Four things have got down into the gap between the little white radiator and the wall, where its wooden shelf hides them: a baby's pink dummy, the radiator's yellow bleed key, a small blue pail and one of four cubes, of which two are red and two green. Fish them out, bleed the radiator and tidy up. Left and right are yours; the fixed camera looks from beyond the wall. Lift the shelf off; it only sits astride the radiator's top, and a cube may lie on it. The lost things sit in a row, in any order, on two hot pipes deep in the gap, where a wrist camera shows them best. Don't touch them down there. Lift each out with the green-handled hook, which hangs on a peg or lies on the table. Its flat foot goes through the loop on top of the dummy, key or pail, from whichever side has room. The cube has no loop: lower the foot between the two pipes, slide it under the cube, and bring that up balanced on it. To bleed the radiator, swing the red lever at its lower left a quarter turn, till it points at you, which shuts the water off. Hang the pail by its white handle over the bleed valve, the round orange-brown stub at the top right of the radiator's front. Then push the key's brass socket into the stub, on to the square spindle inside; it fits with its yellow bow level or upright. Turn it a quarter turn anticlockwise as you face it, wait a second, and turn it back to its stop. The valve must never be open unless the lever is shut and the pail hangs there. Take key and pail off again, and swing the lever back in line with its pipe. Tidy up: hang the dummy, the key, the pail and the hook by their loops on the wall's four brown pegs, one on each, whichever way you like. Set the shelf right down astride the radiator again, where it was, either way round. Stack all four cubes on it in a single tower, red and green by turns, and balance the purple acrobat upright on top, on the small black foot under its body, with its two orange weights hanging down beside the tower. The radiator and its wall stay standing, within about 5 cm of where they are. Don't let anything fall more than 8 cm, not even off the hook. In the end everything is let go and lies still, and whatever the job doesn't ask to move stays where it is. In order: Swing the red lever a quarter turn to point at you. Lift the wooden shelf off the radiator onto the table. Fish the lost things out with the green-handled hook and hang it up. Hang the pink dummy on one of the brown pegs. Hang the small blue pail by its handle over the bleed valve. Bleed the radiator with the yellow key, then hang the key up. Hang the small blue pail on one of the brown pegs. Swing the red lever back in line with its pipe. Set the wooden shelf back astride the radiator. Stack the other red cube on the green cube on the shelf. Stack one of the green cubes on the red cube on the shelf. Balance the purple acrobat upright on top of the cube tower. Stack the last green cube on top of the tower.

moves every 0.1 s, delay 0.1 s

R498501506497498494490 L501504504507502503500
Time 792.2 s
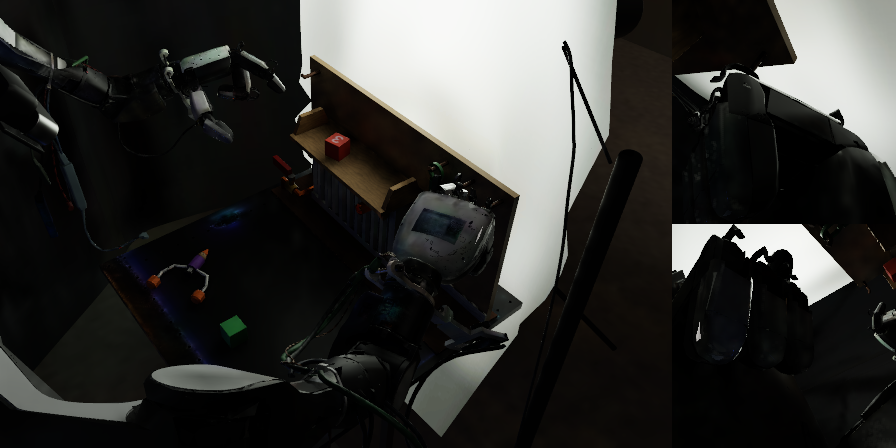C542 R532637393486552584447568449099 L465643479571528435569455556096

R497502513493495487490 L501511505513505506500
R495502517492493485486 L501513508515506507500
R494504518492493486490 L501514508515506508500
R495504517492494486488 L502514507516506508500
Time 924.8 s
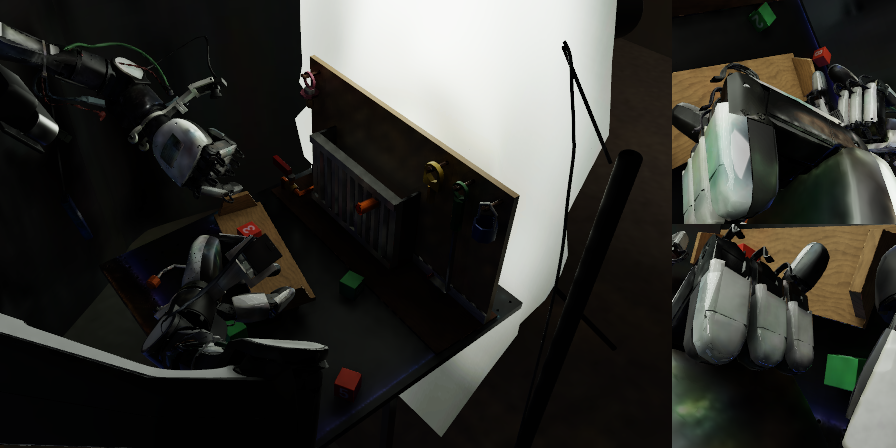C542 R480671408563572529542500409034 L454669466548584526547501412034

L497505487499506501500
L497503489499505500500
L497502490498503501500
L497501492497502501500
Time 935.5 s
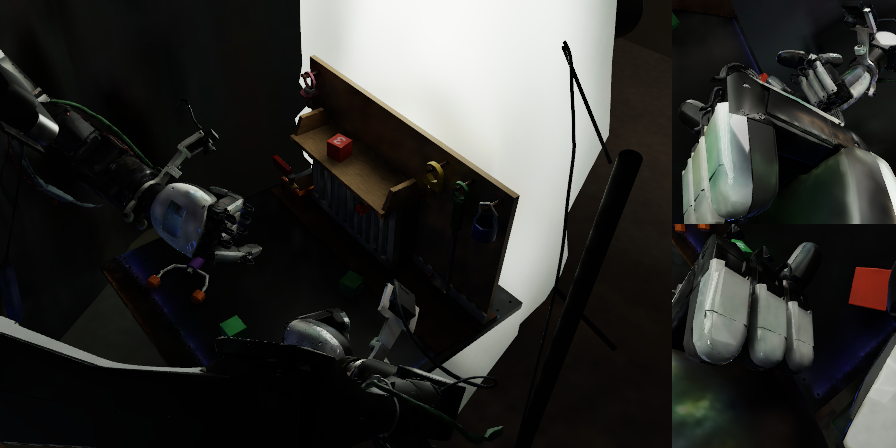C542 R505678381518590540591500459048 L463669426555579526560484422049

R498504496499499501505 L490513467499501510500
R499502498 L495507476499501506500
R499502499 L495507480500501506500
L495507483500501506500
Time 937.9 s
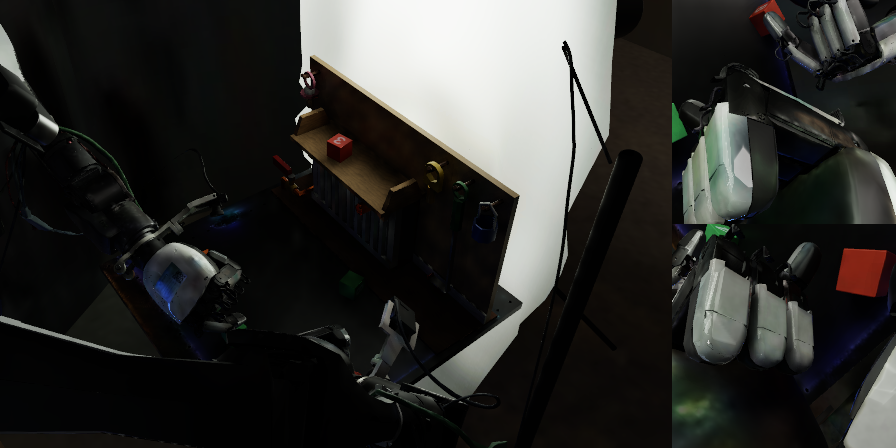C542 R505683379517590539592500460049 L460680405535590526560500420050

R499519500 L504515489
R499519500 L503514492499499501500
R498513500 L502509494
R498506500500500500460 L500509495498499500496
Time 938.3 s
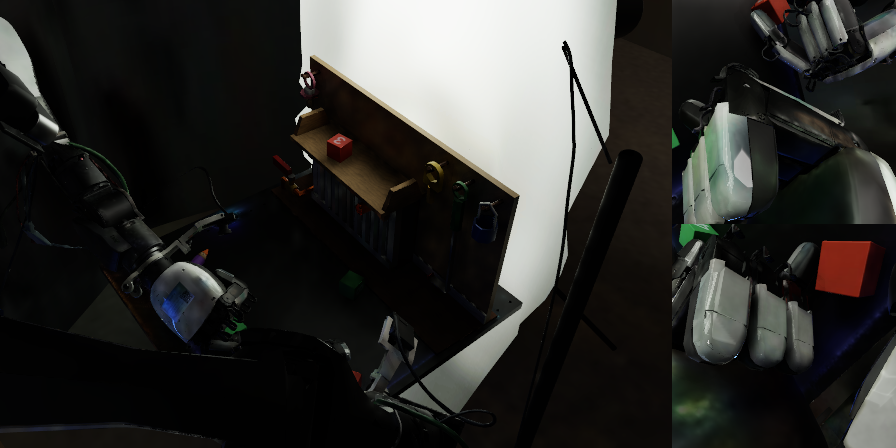C542 R505690379517591539591500459049 L461685402535590526559501420050

R498502500500500500460 L500509498
R499501500500500500467 L500510500
R500500500500500500475 L500509500
R500500500500500500475 L501509500
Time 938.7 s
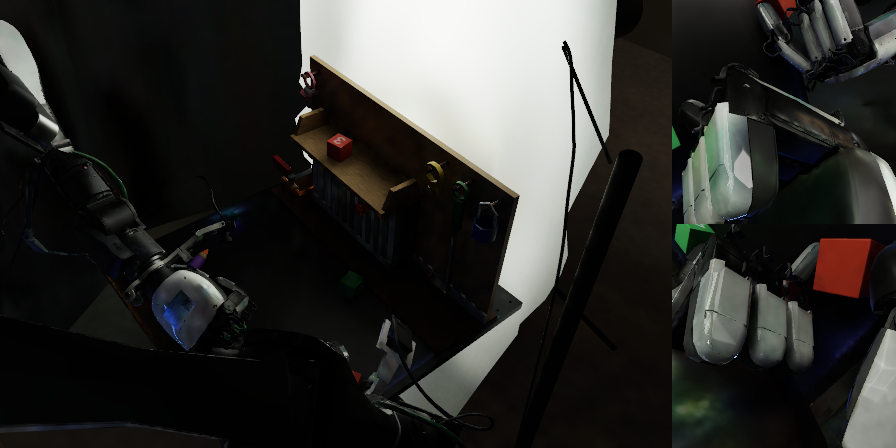C542 R505691379517590539591500460028 L461688401535590526560500420050

R500500500500500500475 L501505501500501500460
L502500502500501500460
L503498503500500499465
L502499503500499499476
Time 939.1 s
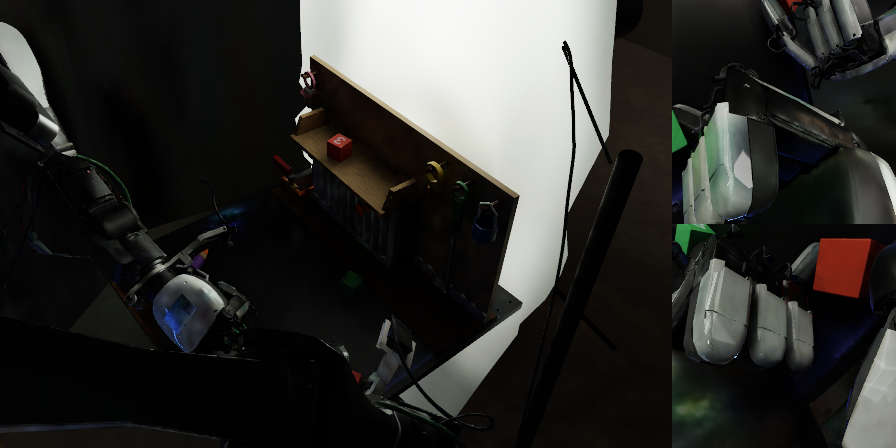C542 R505691379517590539591500460028 L461690401534591525559499419028

L501500503501500500476
L500500502500500500476
L501499502
hold
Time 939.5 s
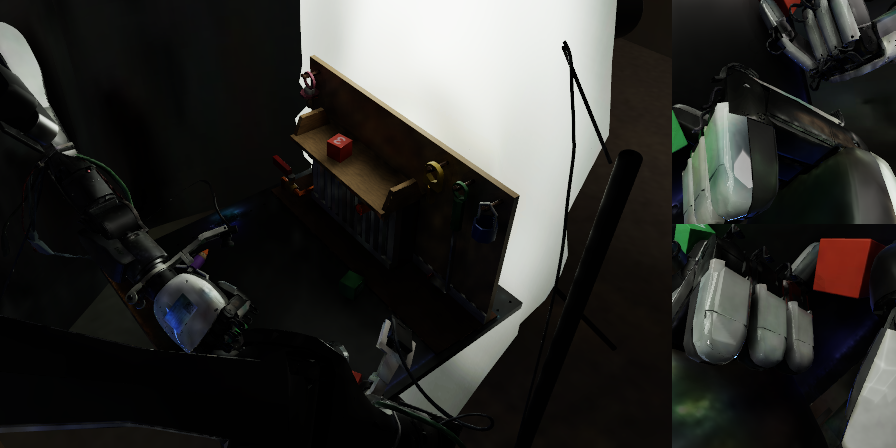C542 R505691379517590539591500460028 L462690401535591524559499419028

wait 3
R500482500 L499484500
R501464501 L498467499500501501490
R504452509501502499490 L506457512499500495490
R509449517502504498490 L514457527499498489490
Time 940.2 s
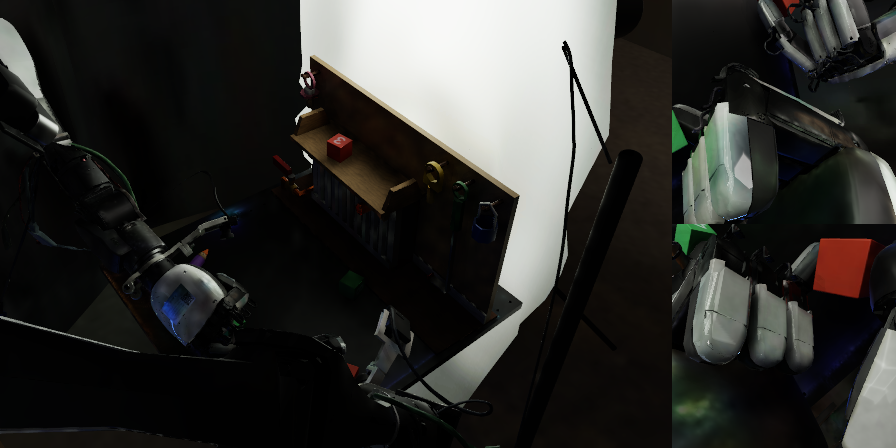C542 R504684379516591537591500460028 L461683400534592522558498419028

R509449527502506498490 L519461543499497487490
R508449533502507498490 L521464550498498486490
R508448536504507498490 L523463554500499487490
R507449537504506498490 L523464554500500491490
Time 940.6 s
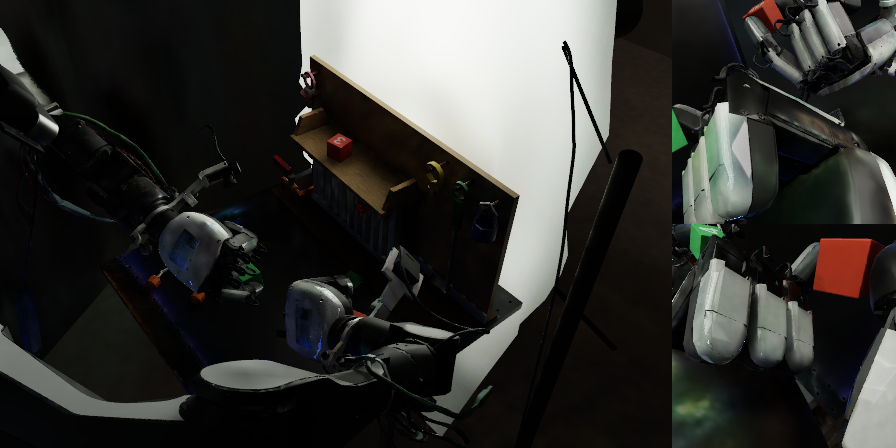C542 R507667389519592534587500451028 L468669411547587517558484420028

R506453536503505498490 L524463553502500494490
R504455536504504498490 L524463552504499496490
R501470525503502498490 L522467545505498499490
R499484515503500498490 L520471537504497500490
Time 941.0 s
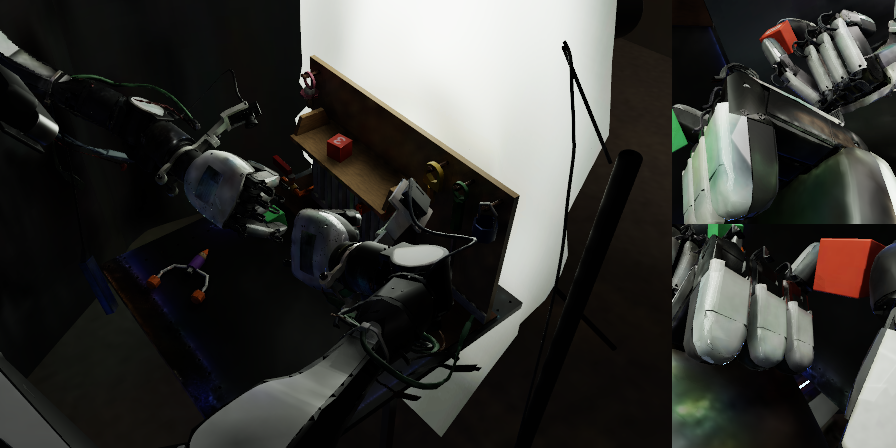C542 R509650401522591534583501444028 L477656429550585516557482420028

R499494506 L519474530504497501490
R500497502 L518475528504496503490
R500498501 L518474527504494504490
L519473527504493504490
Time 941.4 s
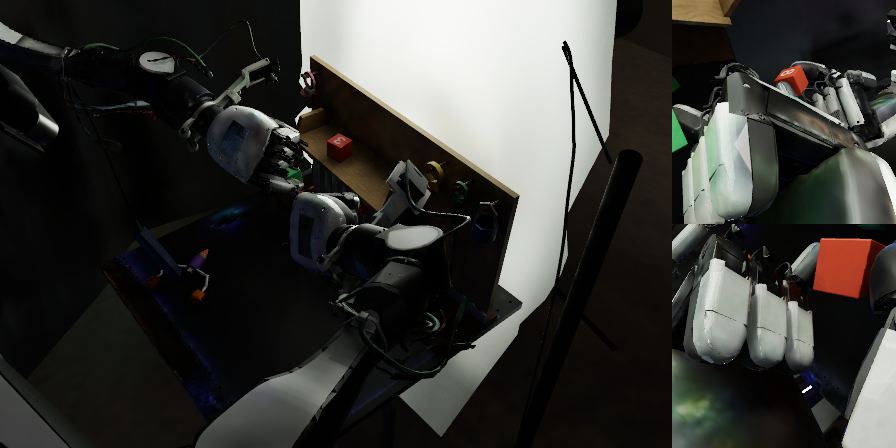C542 R509648403524590535583500444028 L482647442544587522563488423028

L514482516503497501490
L515483516503495502490
L514483519501491507490
L517479519502492505490
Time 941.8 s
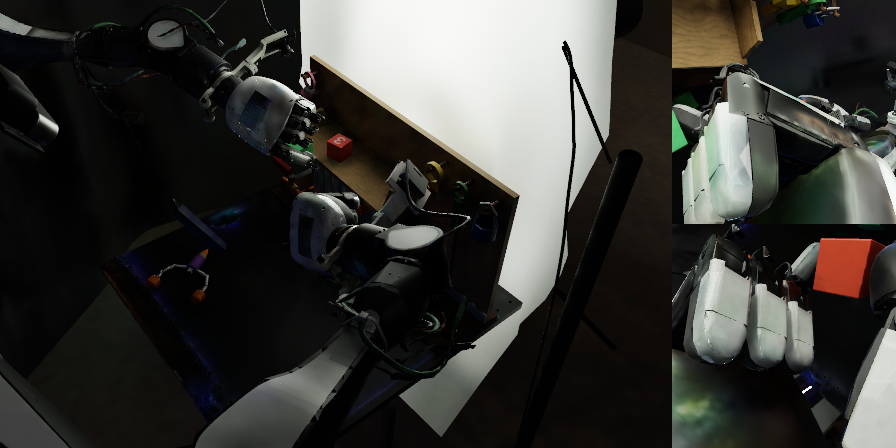C542 R509648403524590536583500444028 L486641450534590528570495429028

L521487517503496501490
L521498512502499501490
L519504509500499502490
L512503503
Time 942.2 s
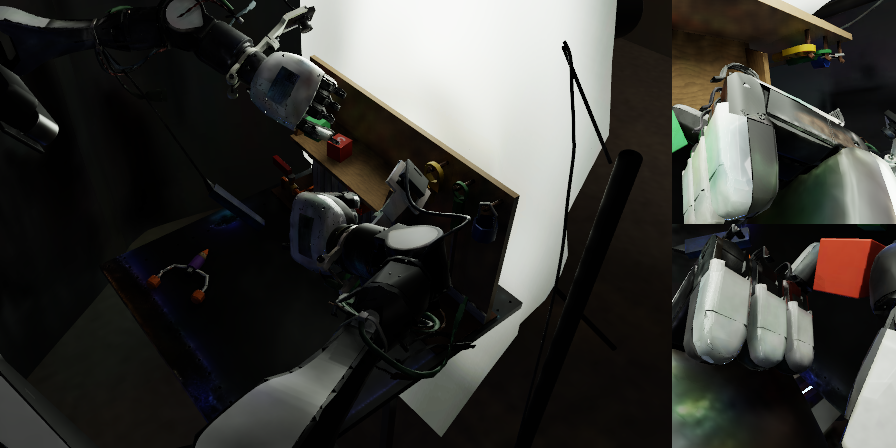C542 R509648403524590536583500444028 L493637458530590532576499435028

L511502501
L510503502
L510503503
L509503503
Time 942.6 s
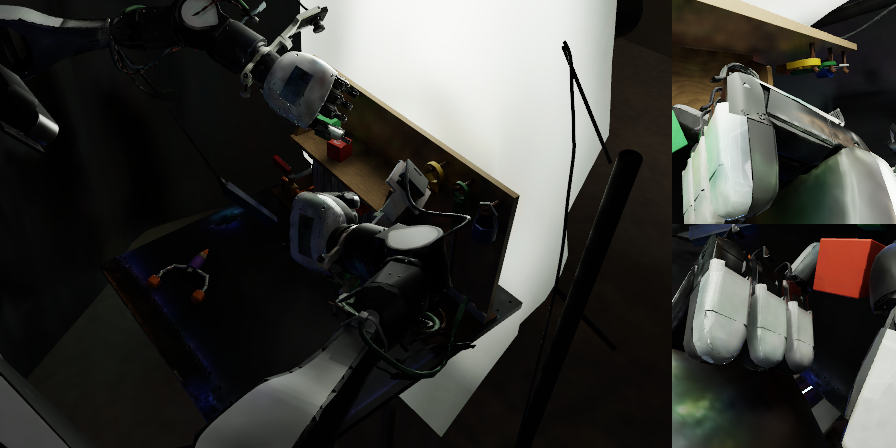C542 R509648403524590536583500444028 L496638460529590532576499435028

L508502502
L506502500
L506502501
L507502501
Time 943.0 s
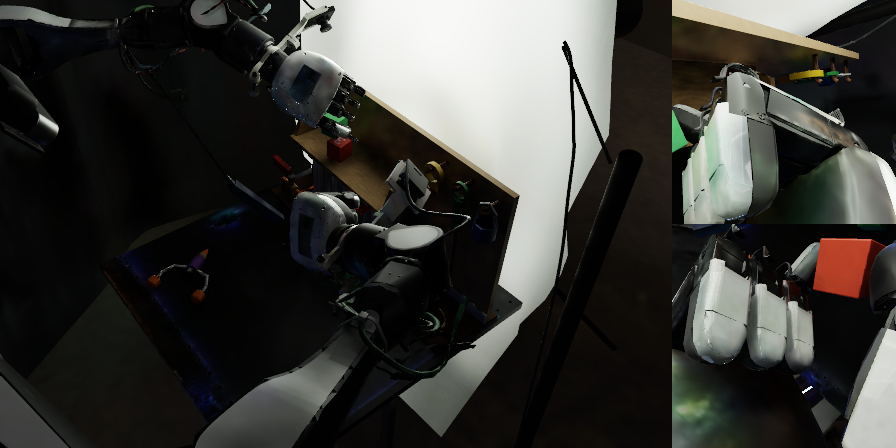C542 R509648403524590536583500444028 L499638462529590532576499435028

L506502501
L504501499
L502501498
L501501498
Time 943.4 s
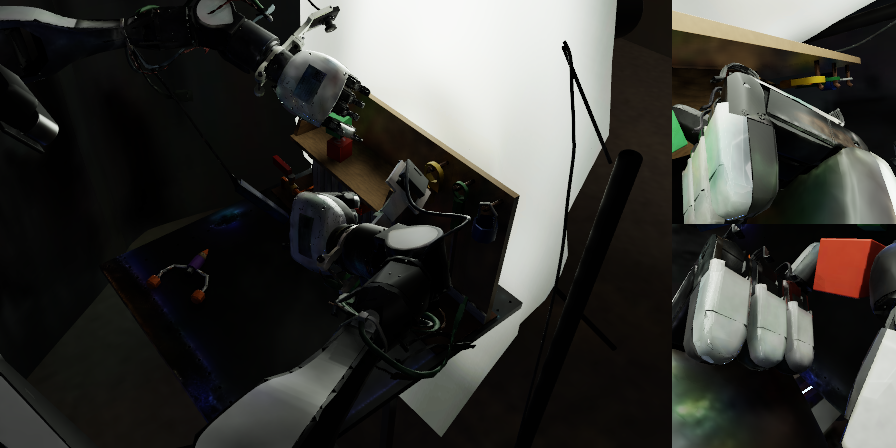C542 R509648403524590536583500444028 L500639463529590532576499435028

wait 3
L500503500
L500505501
L500507501
L500508500500499500490
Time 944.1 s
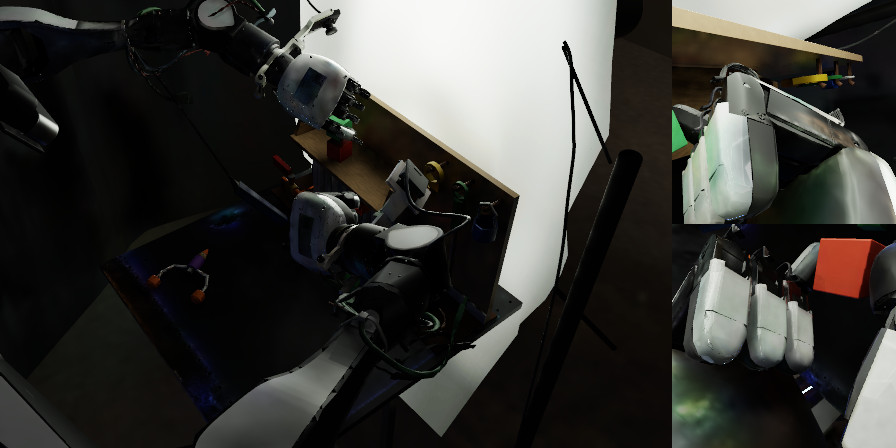C542 R509648403524590536583500444028 L500640462529590532575499434028

L500505499
hold
L500500500500500499524
L500500501500500499524
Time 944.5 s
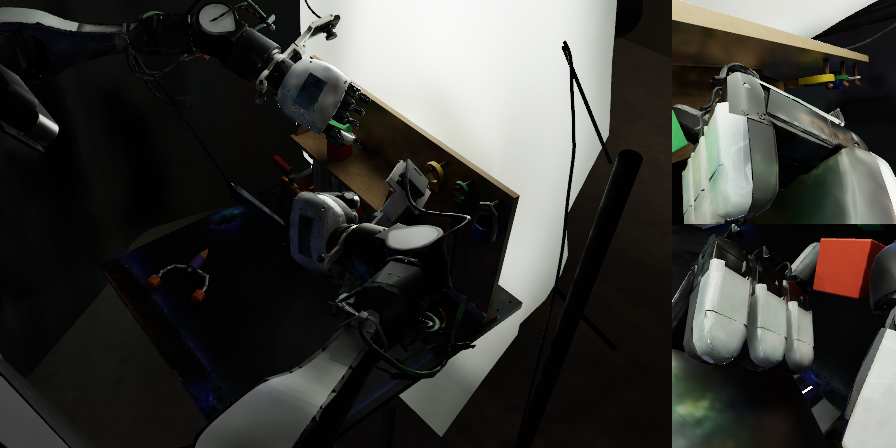C542 R509648403524590536583500444028 L500642462529590532576499435028

L499500501500499500520
L499500500500500500512
L500500500500500500508
L500500500500500500506
